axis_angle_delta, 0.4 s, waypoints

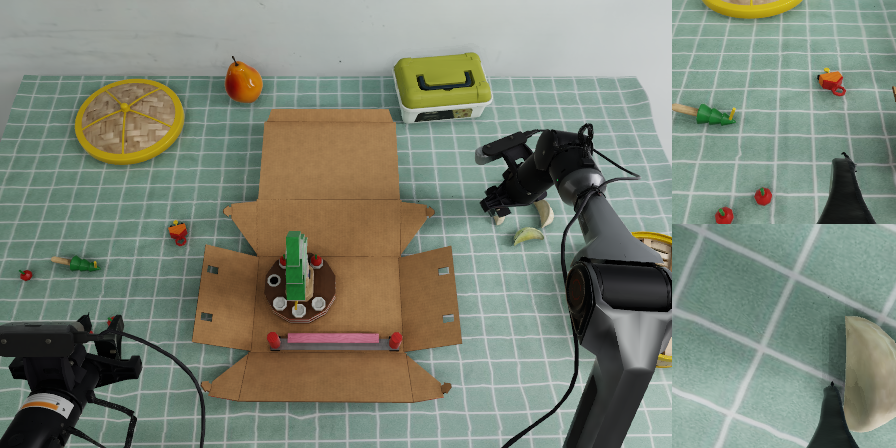R 479 -315 35, 17 8 -98, 42 -91 0, 48. L 200 298 204, 85 0 -52, 0 -100 0, 35. Camera 0 -3 851, 47 0 -88, 0 -100 0

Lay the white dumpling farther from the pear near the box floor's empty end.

right position: 0.4 0.4 -1.6; rotation: 0.78 -0.58 0.23 0.8; gripper: 4.8
left rotation: -0.72 0.02 -0.70 0.2; gripper: 3.6
